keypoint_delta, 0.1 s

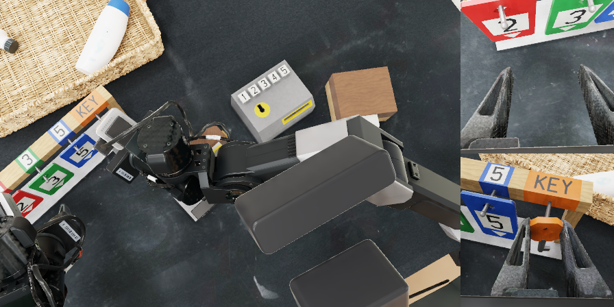R -188 678 183, -75 40 53, 57 -2 82, 30. L -285 694 38, -31 79 53, 82 -6 57, 61. Camera 817, 0 98 21, 100 0 0

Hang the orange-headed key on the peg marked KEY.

R495503506518501524484502476 L500500500496500497504500503
